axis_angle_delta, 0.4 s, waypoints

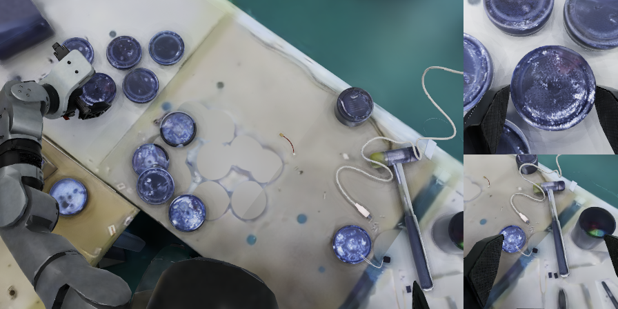R 165 -281 189, 76 31 -57, 36 -93 -3, 82. L 322 324 21, 50 -34 -79, -53 -85 3, 64. Camera 91 1 973, 20 6 -98, 30 -95 0

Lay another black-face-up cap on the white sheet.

right position: 0.0 0.0 0.0
left position: 0.0 0.0 0.0; rotation: -0.97 0.02 0.25 0.5; gripper: 7.8
